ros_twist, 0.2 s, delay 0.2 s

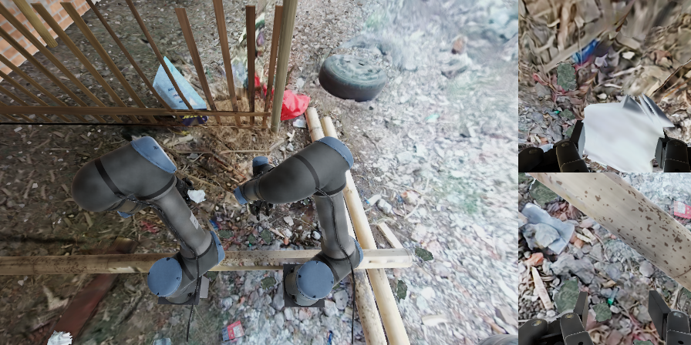R 322 -84 290, -60 -8 -80, -52 80 31, 55. L 420 284 300, 0 -42 -91, 100 0 0, 58. Camera -81 -46 1445, 50 -1 -87, 2 -100 2

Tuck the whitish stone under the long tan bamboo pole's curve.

right_twist: {linear: {x: 0.107, y: 0.113, z: 0.075}, angular: {x: 0.79, y: -0.75, z: 0.77}}
right_gripper: {position: 0.088}
left_twist: {linear: {x: -0.001, y: -0.214, z: -0.003}, angular: {x: 0.00, y: 0.00, z: 0.00}}
left_gripper: {position: 0.017}
